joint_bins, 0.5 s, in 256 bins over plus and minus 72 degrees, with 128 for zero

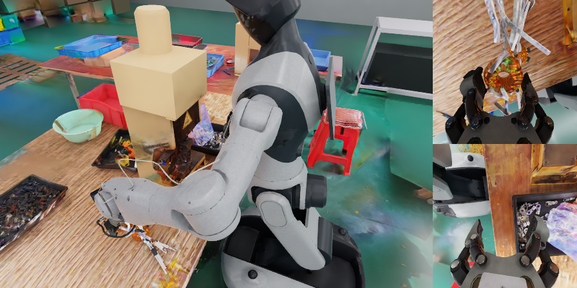R joints -142 -12 110 -131 -57 -39 27, 195 -223 147, 5 52 -85, 100 -8 1, 99. L joints 75 -4 -58 -97 12 -17 -41, 376 449 176, 33 -20 -92, -45 -89 3, 75. Camera -109 819 951, 28 -73 -63, -93 -37 1

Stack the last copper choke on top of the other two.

128 128 128 128 128 128 128 208 126 118 129 120 135 141 122 72
